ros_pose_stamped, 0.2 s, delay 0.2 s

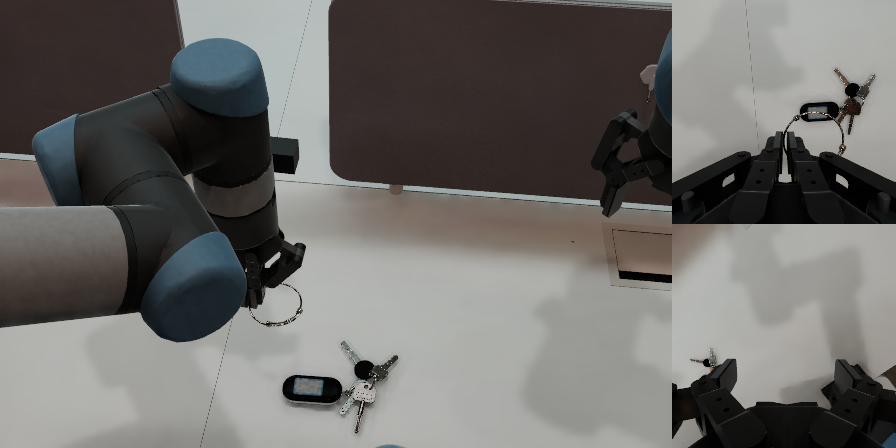R 327 -300 327, -4 1 -100, -65 -76 2, 85. L 333 85 179, 0 -1 -100, -5 -100 1, 5. Camera -193 -70 868, 68 8 -73, 12 -99 0
right_pose: {position: {x: 0.3273, y: -0.2998, z: 0.3269}, orientation: {x: 0.938, y: -0.346, z: -0.020, w: 0.004}}
right_gripper: {position: 0.0849}
left_pose: {position: {x: 0.3334, y: 0.0855, z: 0.1786}, orientation: {x: 1.000, y: -0.025, z: 0.002, w: 0.004}}
left_gripper: {position: 0.0046}

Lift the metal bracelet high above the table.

right_pose: {position: {x: 0.3338, y: -0.2919, z: 0.3201}, orientation: {x: 0.934, y: -0.356, z: -0.020, w: -0.005}}
left_pose: {position: {x: 0.3281, y: 0.0859, z: 0.1780}, orientation: {x: 1.000, y: -0.026, z: 0.001, w: 0.002}}
left_gripper: {position: 0.0000}
